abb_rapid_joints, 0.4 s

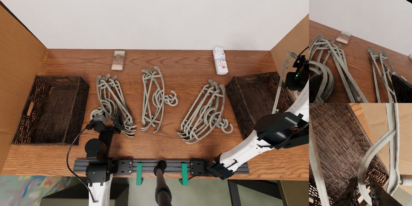R joints -36 124 138 -84 23 -19, 334 -582 253, 0 -50 -87, -37 -81 46, 13. L joints 2 2 1 -8 8 -22, 241 238 171, 99 -7 -14, -1 -93 36, 89. Camera 61 31 791, 36 1 -93, 1 -100 -1
T_ROB_R: MoveAbsJ [-36.4,124.2,137.7,-84.2,23.4,-19.5], vmax, fine, tool0;
T_ROB_R: g_MoveTo 13.3;
T_ROB_L: MoveAbsJ [1.6,1.6,1.0,-7.6,7.5,-21.6], vmax, fine, tool0;
T_ROB_L: g_MoveTo 88.6;

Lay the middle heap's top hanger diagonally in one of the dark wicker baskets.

T_ROB_R: MoveAbsJ [-39.8,125.1,136.5,-79.1,25.3,-23.2], vmax, fine, tool0;
T_ROB_R: g_MoveTo 0.0;
